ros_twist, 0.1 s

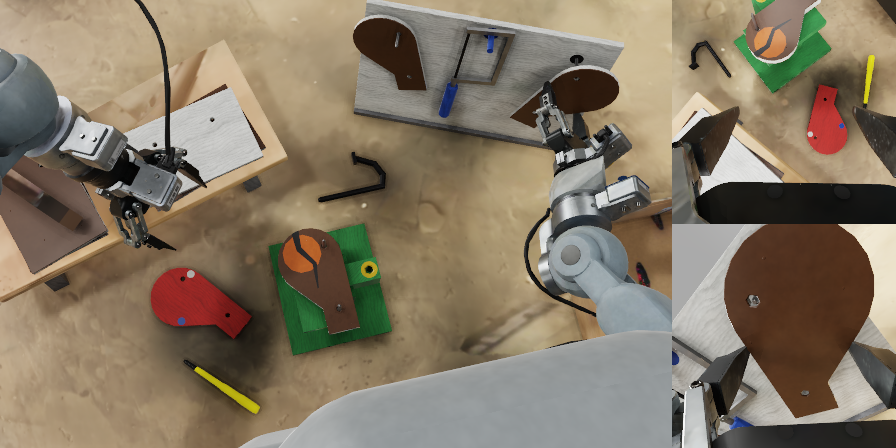R 465 -387 186, 90 -26 -36, -44 -64 -63, 83. L 372 191 282, -29 -41 -87, -82 57 0, 92. Camera 112 45 1191, 22 -5 -97, -21 -98 0

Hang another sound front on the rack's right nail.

right_twist: {linear: {x: 0.043, y: -0.028, z: -0.011}, angular: {x: 0.00, y: 0.00, z: 0.00}}
right_gripper: {position: 0.042}
left_twist: {linear: {x: 0.000, y: 0.000, z: 0.000}, angular: {x: 0.00, y: 0.00, z: 0.00}}
left_gripper: {position: 0.093}
